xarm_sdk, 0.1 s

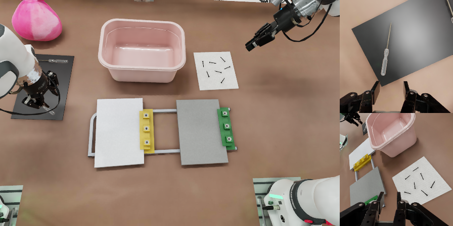R 536 -395 213, -20 59 -78, 81 -34 -47, 25. L 372 332 86, 0 0 -100, 88 -48 0, 47. Camera 10 -9 859, 37 -11 -92, -4 -99 10
right.set_servo_cartesian([535.8, -394.7, 213.2, -148.7, -24.4, 53.0])
right.set_gripper_position(257)
left.set_servo_cartesian([371.8, 332.5, 86.4, -180.0, 0.2, 61.2])
left.set_gripper_position(472)

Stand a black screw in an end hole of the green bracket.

right.set_servo_cartesian([552.7, -395.8, 168.7, -155.8, -36.3, 73.3])
right.set_gripper_position(254)
left.set_servo_cartesian([385.0, 376.2, 108.8, -180.4, -0.1, 54.0])
left.set_gripper_position(387)
